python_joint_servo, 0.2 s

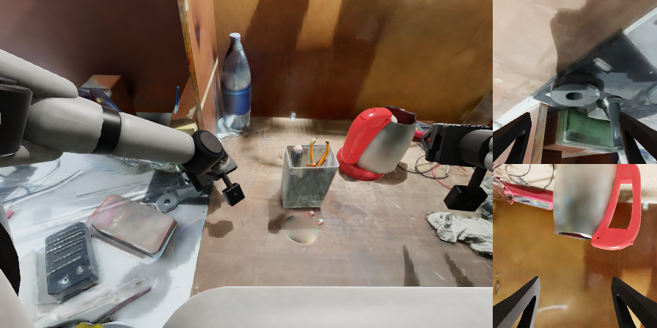R joints -90 97 -105 -128 -90 1 -30, 431 -326 258, 82 -17 -54, 17 98 -6, 62. L joints -72 36 -98 -95 -37 24 -57, 510 168 58, 36 31 -88, -65 76 0, 75. Torso joints 650. Base. Camera 66 61 567, 70 0 -72, 0 -100 0
right.servo_j([-1.565, 1.689, -1.839, -2.231, -1.569, 0.014, -0.528])
right.gripper.move(0.062)
left.servo_j([-1.264, 0.630, -1.719, -1.657, -0.649, 0.411, -0.998])
left.gripper.move(0.075)
torso.move(0.650)
base.move(0.000, 0.000, 0.000)

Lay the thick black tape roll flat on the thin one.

right.gripper.move(0.063)
left.servo_j([-1.228, 0.609, -1.699, -1.583, -0.659, 0.373, -0.976])
left.gripper.move(0.076)
